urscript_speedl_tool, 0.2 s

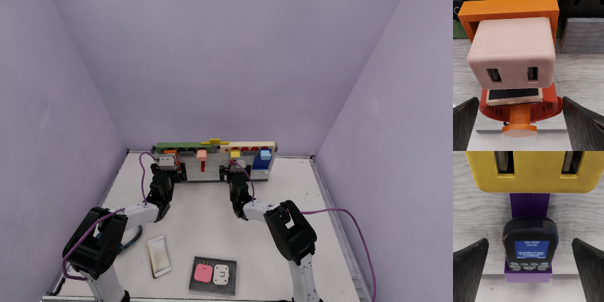R 55 730 589, -4 3 100, 100 -2 5, 86. L -226 703 566, -5 6 100, 100 0 5, 87. Camera 880, 2 72 69, 100 -3 0

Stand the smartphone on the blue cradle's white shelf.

speedl(in_tool([0.000, -0.002, -0.028, 0.00, 0.00, 0.00]), a=5) # right
rq_move(0) # right
speedl(in_tool([-0.023, 0.003, 0.000, 0.00, -0.03, 0.01]), a=5) # left
rq_move(0) # left
